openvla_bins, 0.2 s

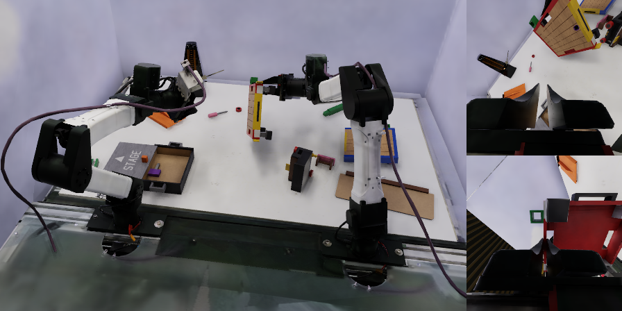R 75 -214 1293, -91 -10 40, -5 99 14, 6. L -115 -140 1214, 72 -14 68, 48 81 -34, 15. Camera 863, 0 -77 -63

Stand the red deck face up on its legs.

128 128 128 128 128 128 0 146 136 139 145 144 144 39
